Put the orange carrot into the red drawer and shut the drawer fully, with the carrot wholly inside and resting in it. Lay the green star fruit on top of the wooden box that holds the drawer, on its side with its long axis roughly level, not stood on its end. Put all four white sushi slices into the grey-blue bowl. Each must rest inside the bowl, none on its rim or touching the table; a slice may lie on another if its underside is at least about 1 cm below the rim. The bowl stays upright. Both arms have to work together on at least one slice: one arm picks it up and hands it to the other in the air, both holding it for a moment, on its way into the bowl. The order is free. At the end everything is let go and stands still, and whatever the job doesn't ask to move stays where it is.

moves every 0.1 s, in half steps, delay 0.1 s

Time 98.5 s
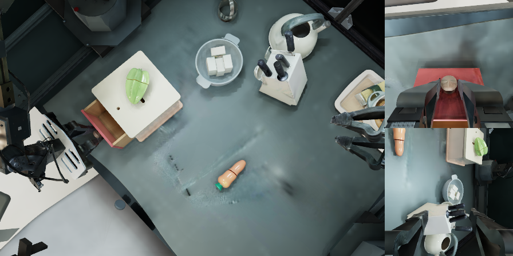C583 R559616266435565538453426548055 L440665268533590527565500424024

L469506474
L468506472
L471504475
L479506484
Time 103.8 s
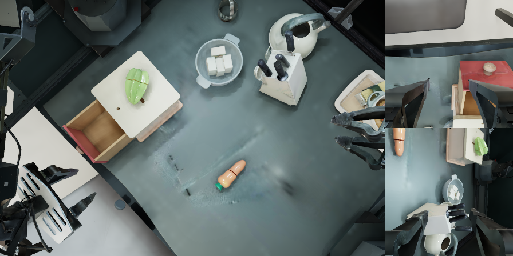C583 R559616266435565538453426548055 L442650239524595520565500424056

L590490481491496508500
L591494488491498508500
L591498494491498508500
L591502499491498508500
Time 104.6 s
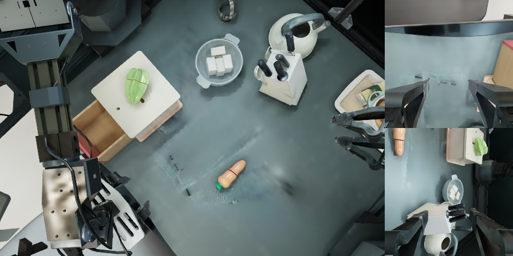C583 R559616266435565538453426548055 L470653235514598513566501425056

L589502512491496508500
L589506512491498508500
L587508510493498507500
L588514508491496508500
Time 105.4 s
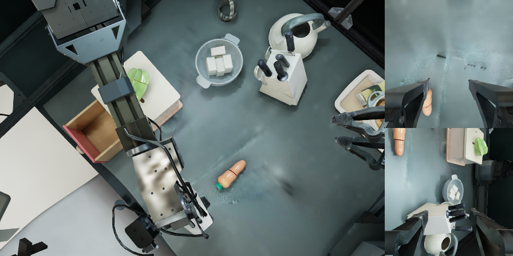C583 R559616266435565538453426548055 L496659237504600504568501426056

L535500499493500504500
L534500501494500503500
L532496502
L524494502
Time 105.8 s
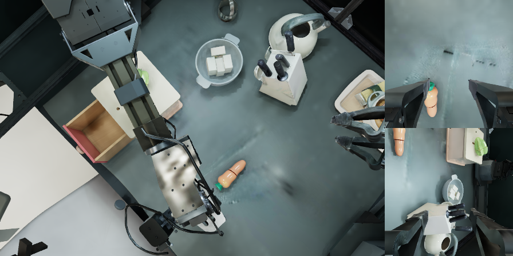C583 R559616266435565538453426548055 L501661237501600502568501426056

L521492502
L523494503496500501500
L525494503
L530496505
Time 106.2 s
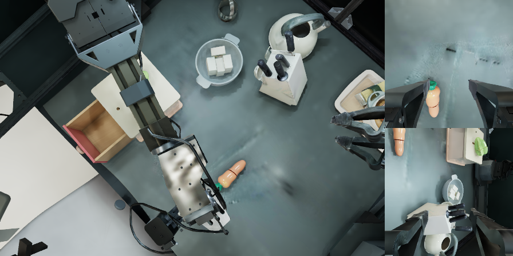C583 R559616266435565538453426548055 L503662237500600502567501426056

L524496505
L517492503
L513488502
L511486500
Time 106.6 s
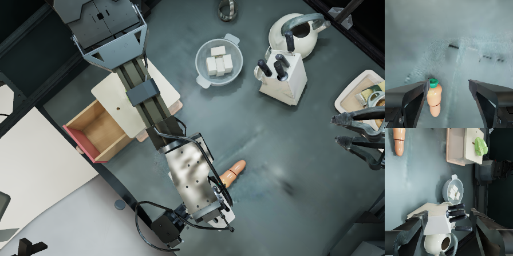C583 R559616266435565538453426548055 L505663237500600501568501426056

L510486502
L511486503
L511488503
L510488502
L511488503
L508486503
L511488503
L511488503
L511488503
L511488503
L511488503
L508488503
L507488502
L506488500
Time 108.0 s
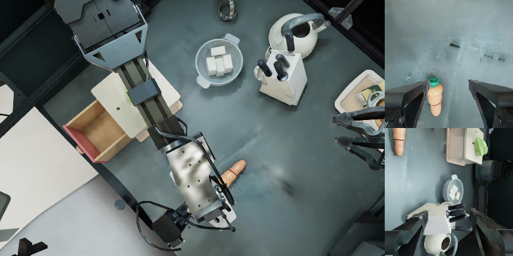C583 R559616266435565538453426548055 L506663237500600501568501426056

L506488500
L506486500
L506488500
L506488500
L506490503
L506490500
L506490500
L506490500
L528500509
L549510514
L570524521
L581532524
L570528521
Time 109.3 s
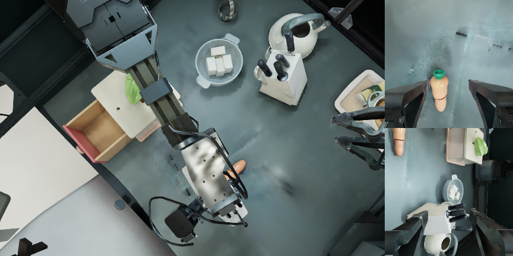C583 R559616266435565538453426548055 L513666239500600501567501426056

L546536514
L524546505
L510544499
L501538501
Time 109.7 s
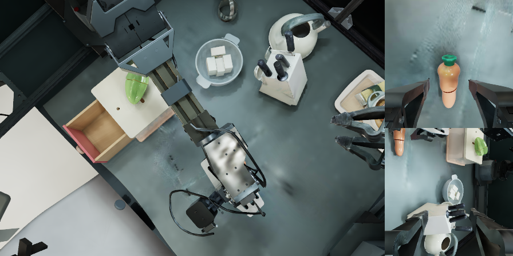C583 R559616266435565538453426548055 L521673241500600500568500427056

L497526506501500501460
L496514504501500501460
L497504506501500501460
L498504507503500500471
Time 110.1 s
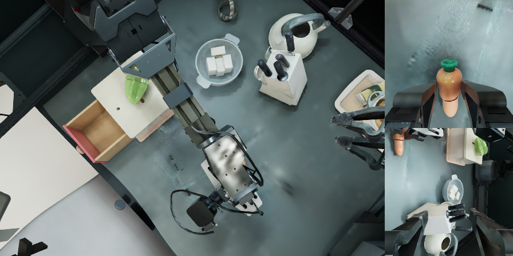C583 R559616266435565538453426548055 L522676241501600499568499427029

L497504506501500501472
L498504507501500501472
L498504507
L496476507
L491448505
L454426516497500506490
L423404515488500508490
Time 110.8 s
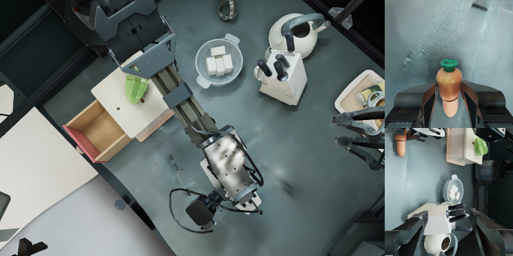C583 R559616266435565538453426548055 L520675243498600502568502427028

L412410518486502508490
L411426516487502507490
L416440519488502508490
L440456513491500505490
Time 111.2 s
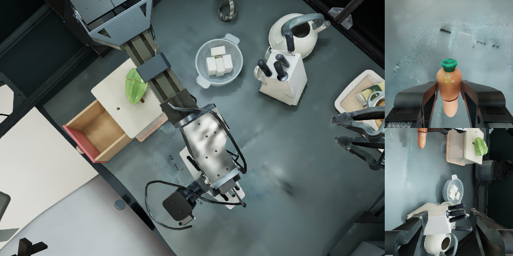C583 R559616266435565538453426548055 L507663246493600496567501426028

L445458514491500505490
L436456520493500507490
L423448521490500507490
L440460516491500505490
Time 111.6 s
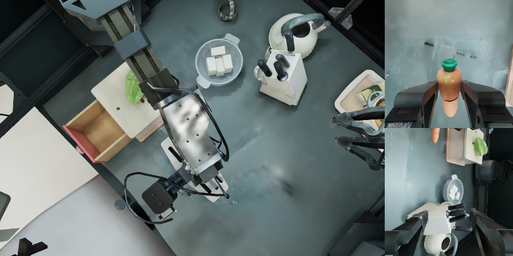C583 R559616266435565538453426548055 L497658249489599492567501426028

L440460516491500505490
L434460521493500507490
L423452524491500508490
L439464517494500506490
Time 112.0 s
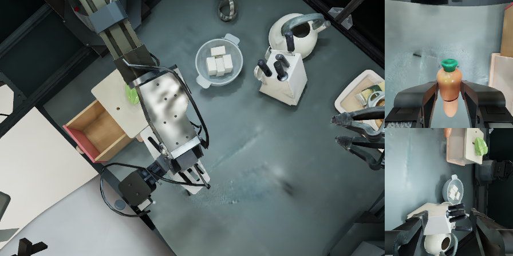C583 R559616266435565538453426548055 L487652252485598487567500426028

L440466518494500506490
L436464523494500508490
L423458527493500510490
L442468520496500507490
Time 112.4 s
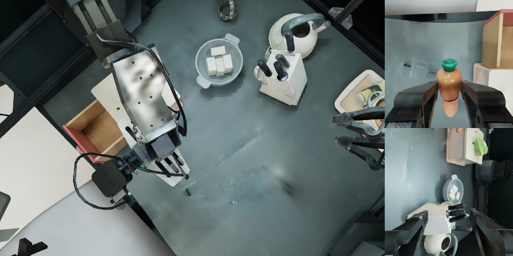C583 R559616266435565538453426548055 L477646255482597484567500426028

L439474520494502508490
L430474525493500510490
L419470528491500511490
L439478520494500508490
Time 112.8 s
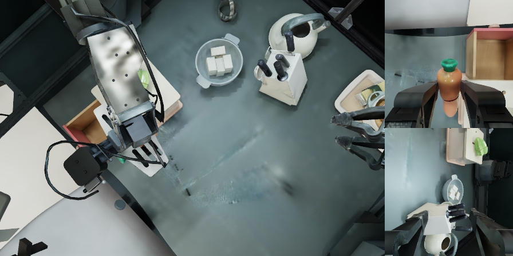C583 R559616266435565538453426548055 L467641258477595479567500425028

L437490521494502508490
L429498524493500510490
L417500526491500511490
L435500518494502508490
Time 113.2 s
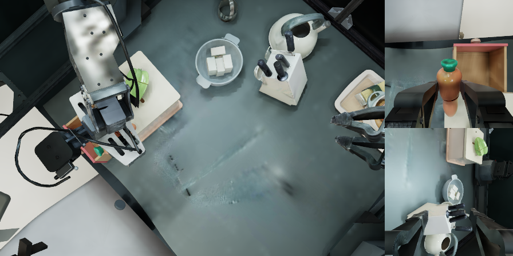C583 R559616266435565538453426548055 L456639261473593475566499425028

L444504517496500510490
L449508519496500510490
L451508519496500510490
L456506515496500507490
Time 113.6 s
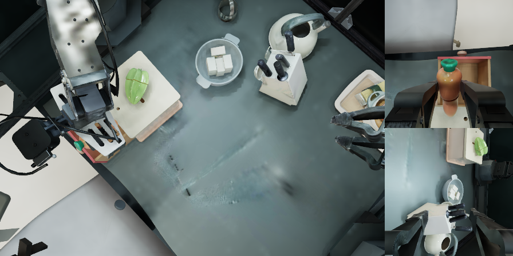C583 R559616266435565538453426548055 L447639264468590471566499425028

L463508513
L470506509498500504490
L477512511
L483516508
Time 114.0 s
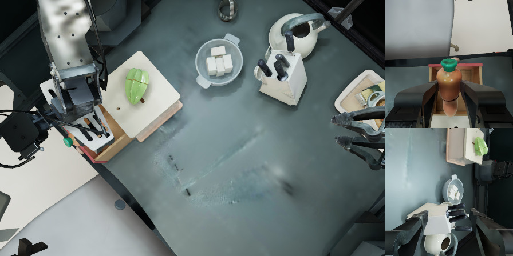C583 R559616266435565538453426548055 L442639265466589469565499424028

L481518509501500504490
L481518509
L486516508
L487512507
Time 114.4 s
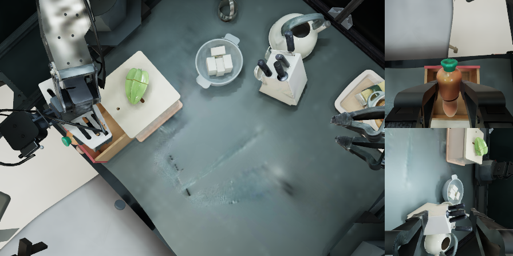C583 R559616266435565538453426548055 L440641266465588469566499425028

L490508507
L491506505
L493508507
L493506504
L491506505
L493506507
L493506507
L494506506
L494504506
L494504506
L491504505
L494506506
L494506506
L494504506
L493506507
L494504506
L494504506
L494504506
L494506506
L494504506
L494504506
L494504506
L494504506
L494506506
L496526507
L500544506
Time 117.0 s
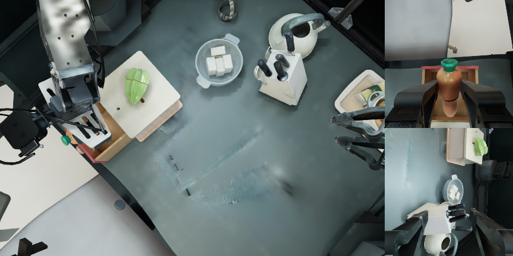C583 R559616266435565538453426548055 L439643266465588469566500425028

L508558512
L519568517504498499490
L524570522512498492490
L526572522519496482490
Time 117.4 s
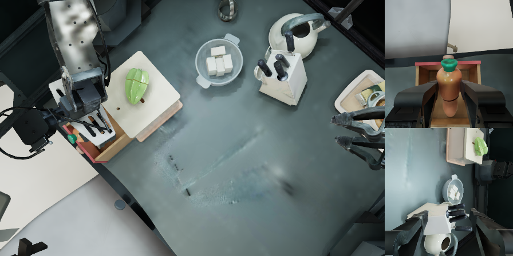C583 R559616266435565538453426548055 L440651268466589469565498424028

L518572516527498474490
L507570510530500468490
L501566504530504465490
L504562499529504464490
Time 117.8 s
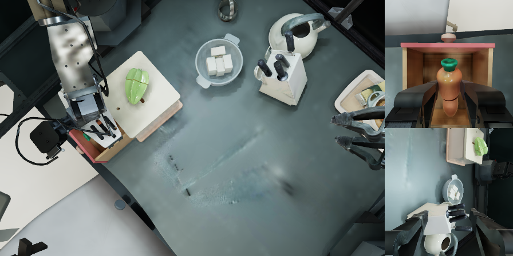C583 R559616266435565538453426548055 L443662271480596483567501425028

L506554497526504467490
L504546499525504471490
L504528499516502482514
L504514496506502492509
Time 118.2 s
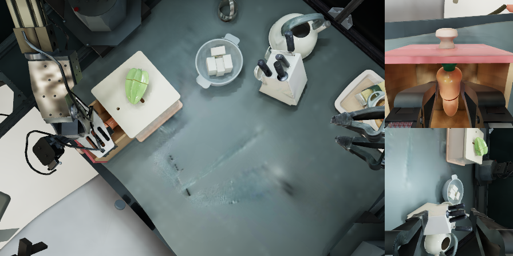C583 R559616266435565538453426548055 L443670271497600498566501425028

L506506497502500496506
L504504496
L503504497
L502504496
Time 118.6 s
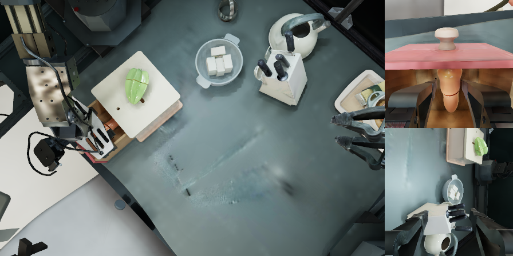C583 R559616266435565538453426548055 L444671271499600500565500424036

L502480496
L501454499
L503416497
L504388496
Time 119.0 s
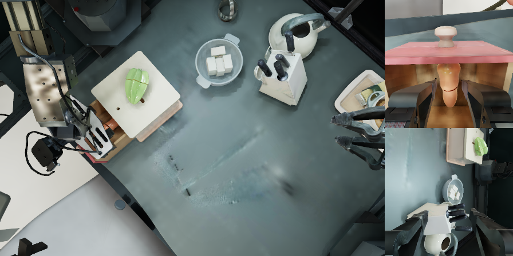C583 R559616266435565538453426548055 L444667272499600501565501424036

L485384481500500497472
L463392467500500494472
L446424455504500490484
L439450448506502489500
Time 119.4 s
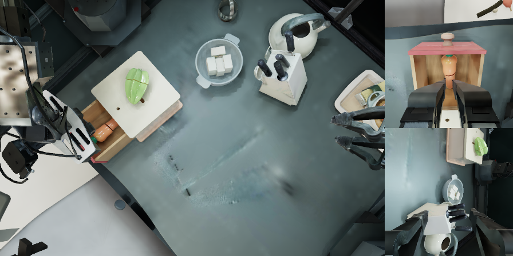C583 R559616266435565538453426548055 L440649268501600502566501425007

L443472446509500489500
L450508451510500488500
L459538454509500486500
L466548461509500486500
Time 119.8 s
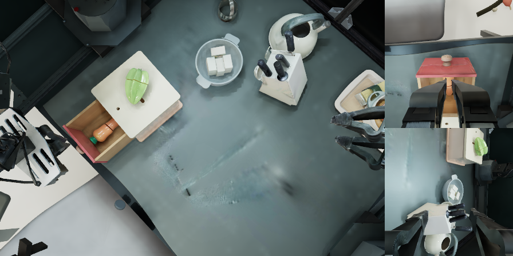C583 R559616266435565538453426548055 L430646260507599507565501424006

L474556470506500489500
L482558476506500492500
L486554480504500493500
L490540484502498493500
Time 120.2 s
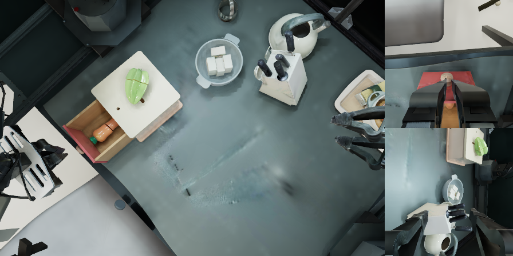C583 R559616266435565538453426548055 L426656256512598512565501424006

L492532486
L495528489500500494500
L496524490
L497522491
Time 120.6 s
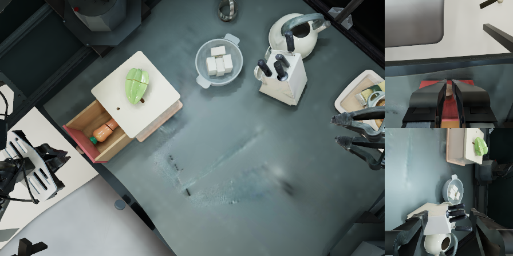C583 R559616266435565538453426548055 L424662255515598514565501424006

L497518491
L500516494
L499518496
L500520497
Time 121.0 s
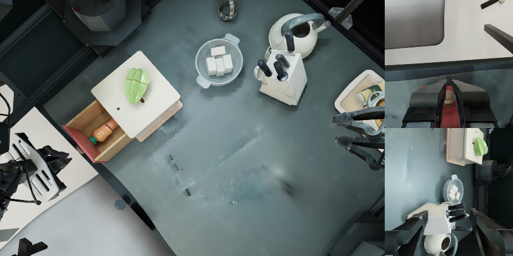C583 R559616266435565538453426548055 L424665254515598514565501424006

L501516501
L503510503
L503508503
L503506503
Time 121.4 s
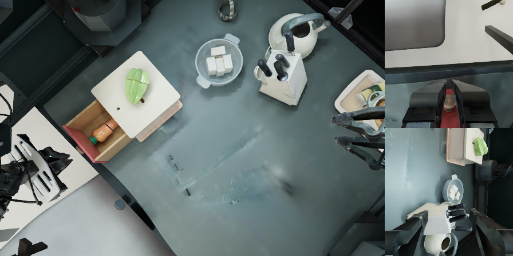C583 R559616266435565538453426548055 L424666253515598513565500424006

L503506503
L501504504
L501504504
L501506504
L503504503
L503504503
L501504501
L501504501
L503504503
L503504503
L501504504
L503504503
L503504503
L503504503
L503504503
L501504501
L503504503
L503504503
L501504501
L501504504
L503504503
L501504501
L518504516
L532504528
L547498538
L560490540
L566490543
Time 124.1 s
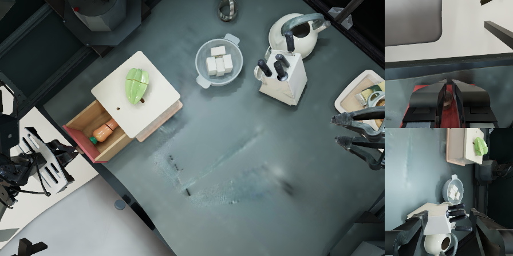C583 R559616266435565538453426548055 L427668258515598515565501424006

L564492544
L564492544
L565492545
L563494545
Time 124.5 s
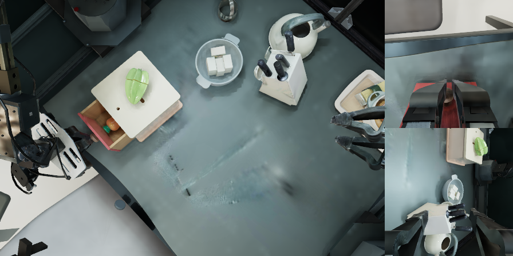C583 R559616266435565538453426548055 L437668266515598514565501424006

L560494542
L550494532
L542496526
L533494521
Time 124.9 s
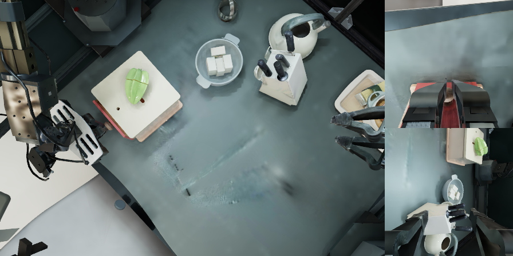C583 R559616266435565538453426548055 L445667272515598514565501424006

L532496522
L525496515
L517498509
L497488491501498499540
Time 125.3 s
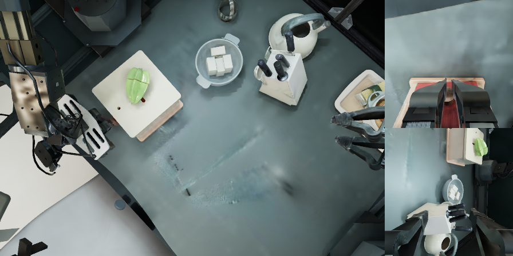C583 R559616266435565538453426548055 L447667275515598513565500424006

L479480475501498499540
L465452464500498497540
L457430461500500497524
L464428468501500499512
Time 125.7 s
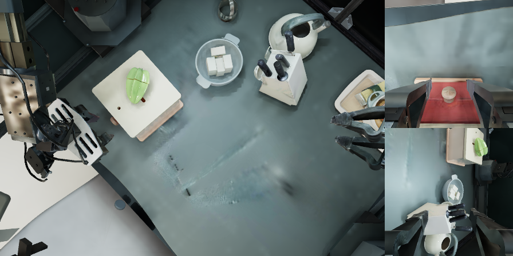C583 R559616266435565538453426548055 L444662271516598514565500424055

L475436477
L488460484
L495478491
L500488494
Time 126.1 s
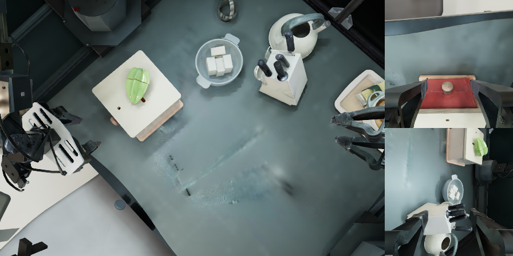C583 R559616266435565538453426548055 L440653268516598515565502424062

L500492494
L500492494
L500492494
L499492493
L500494494
L500492494
L500494497
L500492494
L500492494
L500494494
L500494494
L500492494
L500492494
L500492494
L500492494
L500492494
L500492494
L500494494
L499494496
L501496499
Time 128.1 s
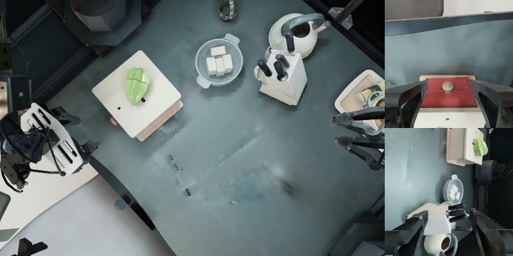C583 R559616266435565538453426548055 L440653268516598515566501425062

L500496497
L500496497
hold
L503496500
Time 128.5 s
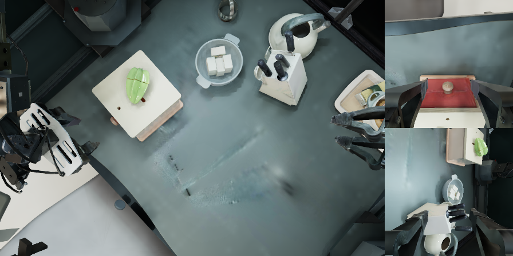C583 R559616266435565538453426548055 L440652268516598515566501425062

hold
hold
hold
hold
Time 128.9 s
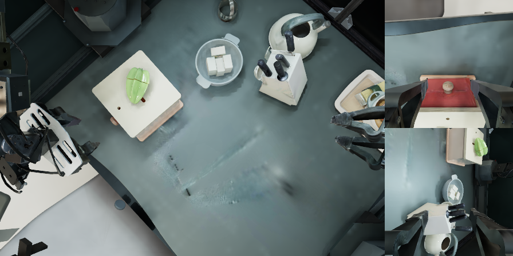C583 R559616266435565538453426548055 L440652267516598515566501425062

hold
hold
hold
hold
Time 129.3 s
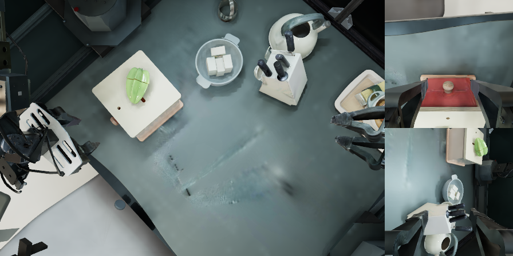C583 R559616266435565538453426548055 L440652267516598514566501425062

done
